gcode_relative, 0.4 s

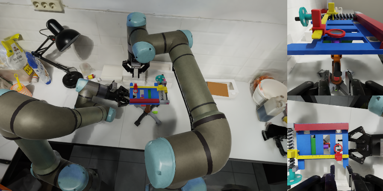R 488 25 377, -1 4 -100, -8 100 4, 24. L 448 45 194, 9 -86 -49, -100 -10 -2, 33. Camera -96 -38 1053, 56 2 -83, 6 -100 2

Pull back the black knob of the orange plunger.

T1 G91 G1 X0.0 Y0.0 Z0.0 A0.0 B0.0 C0.0 S23.1
T2 G91 G1 X-0.1 Y0.4 Z-0.1 A0.5 B0.5 C0.0 S0.0
